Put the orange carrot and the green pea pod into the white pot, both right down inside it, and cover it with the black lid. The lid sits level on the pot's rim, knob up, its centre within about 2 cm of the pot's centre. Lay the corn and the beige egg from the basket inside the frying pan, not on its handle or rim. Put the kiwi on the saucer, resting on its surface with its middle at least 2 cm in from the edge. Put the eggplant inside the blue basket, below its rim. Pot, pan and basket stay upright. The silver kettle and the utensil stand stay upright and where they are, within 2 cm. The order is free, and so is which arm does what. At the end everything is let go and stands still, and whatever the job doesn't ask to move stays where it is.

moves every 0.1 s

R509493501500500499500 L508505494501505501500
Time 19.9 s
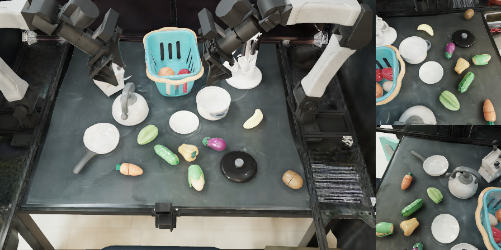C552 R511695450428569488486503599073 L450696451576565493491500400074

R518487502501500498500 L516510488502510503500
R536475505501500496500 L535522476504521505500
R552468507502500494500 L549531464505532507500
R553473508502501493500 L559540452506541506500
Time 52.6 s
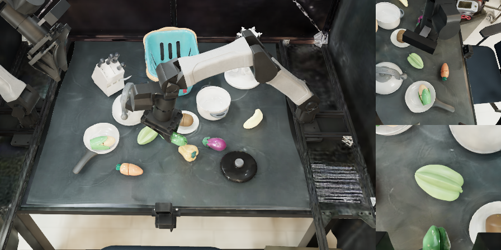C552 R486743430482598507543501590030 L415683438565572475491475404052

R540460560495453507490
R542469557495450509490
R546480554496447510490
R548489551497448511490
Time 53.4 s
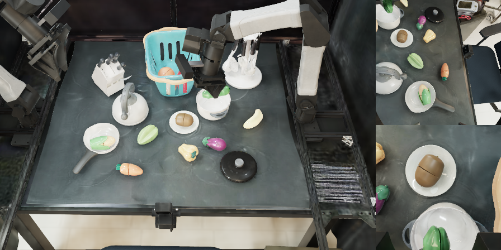C552 R521736468481597482465511593029 L415683438565572475491475404052

R498504504499481510504
R492499499500488509500
R491496499500493508490
R494495500501496506490
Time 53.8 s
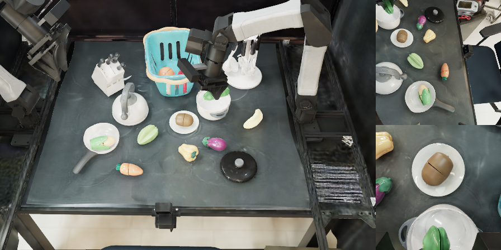C552 R520738469480596479455510589029 L415683438565572475491475404052

R496494499500497505490
R497494499500498505490
R498494499500498505490
R498494500501498504490
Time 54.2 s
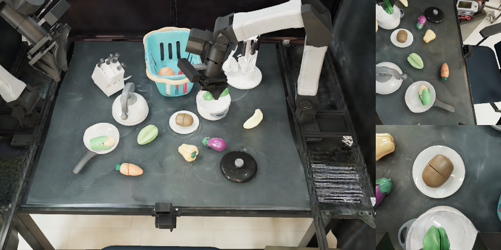C552 R520738468478595478453509588029 L415683438565572475491475404052

R498494500501499503490
R498496500
hold
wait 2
R500516499
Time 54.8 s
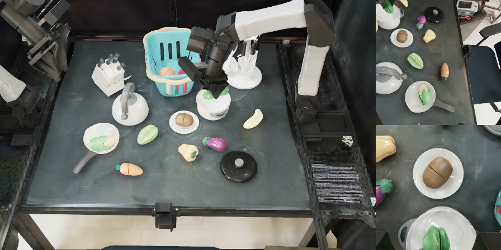C552 R519737469476595479452508588029 L415683438565572475491475404052

R500532498500499500490
R501542497
R499542497
R494534498
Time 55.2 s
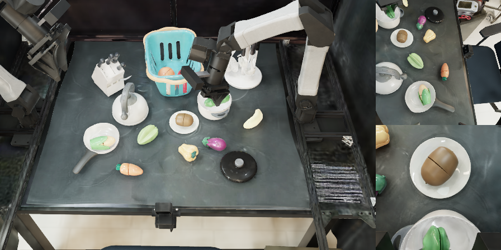C552 R521747468476595479452508587029 L415683438565572475491475404052

R493529498
R495522499
R496518499
R499514498
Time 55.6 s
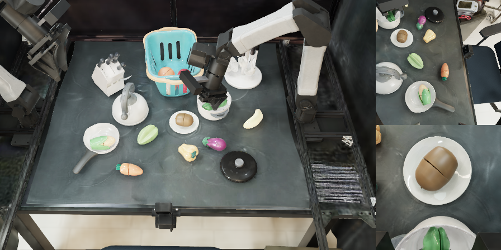C552 R519751468474594479451506587029 L415683438565572475491475404052

R501512498
R502511498500500497490
R503511498500500496490
R504511498500500496490
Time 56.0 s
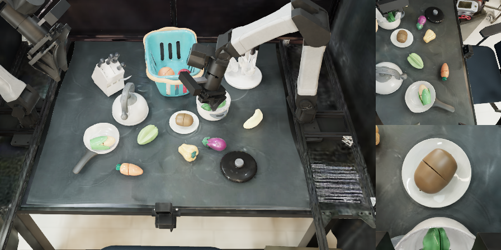C552 R518752468474594479451506587029 L415683438565572475491475404052

R504509499500500496490
R503505500
R502502501
hold
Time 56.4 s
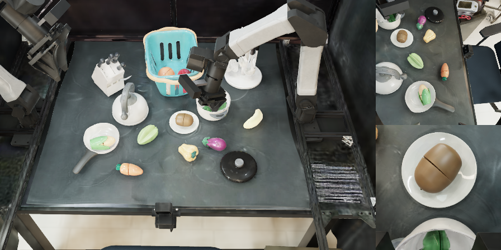C552 R519754467476595479451507587029 L415683438565572475491475404052

R501500501500501500514
R501500500500501500510
R501500500500500500507
hold
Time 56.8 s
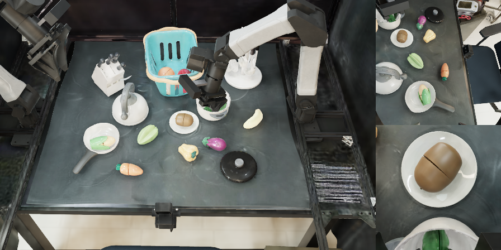C552 R519754468477595479451507587036 L415683438565572475491475404052

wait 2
R500491501
R500482501
R500469501
R498457501
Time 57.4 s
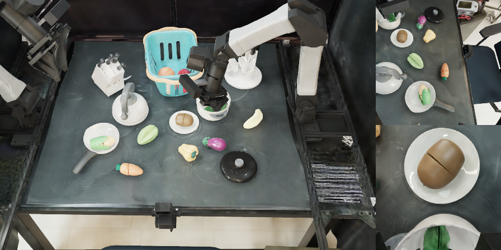C552 R521754467479595478451509587036 L415683438565572475491475404052

R496442502500502503500
R498435501500503502500
R501434501500517502500
R503436502499530501500
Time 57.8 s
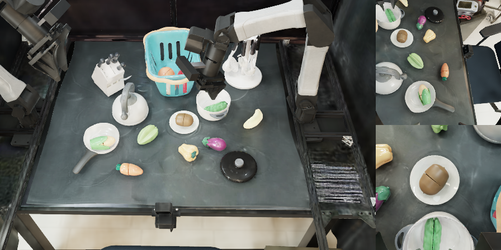C552 R517734468472594481457506590036 L415683438565572475491475404052

R501446505498541500514
R494453508497546500514
R484462517496549501507
R478467524496551501500
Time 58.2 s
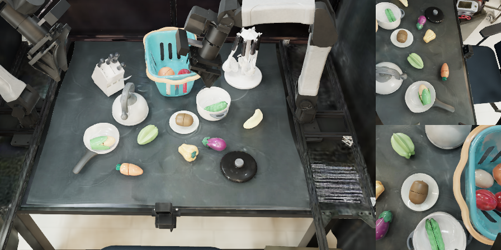C552 R513720471463593492497507600052 L415683438565572475491475404052

R472478533495552500500
R470485536494552499500
R471494537493551500500
R472498538492551501500
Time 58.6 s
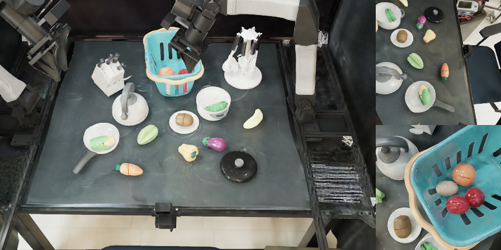C552 R503716482461592507545512588051 L415683438565572475491475404052

R475504535491550501500
R474508533491550501500
R475515524490550500500
R476520516489550499500
